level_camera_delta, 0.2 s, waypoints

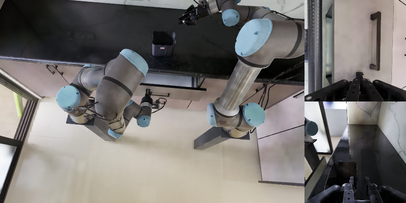R 186 839 846, -82 57 3, 3 0 100, 26. L -4 1147 525, 8 52 85, -5 85 -52, 0. Camera 1054, 2 93 36, 100 -2 0

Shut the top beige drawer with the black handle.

R500500499500500500501 L503500548502500500500
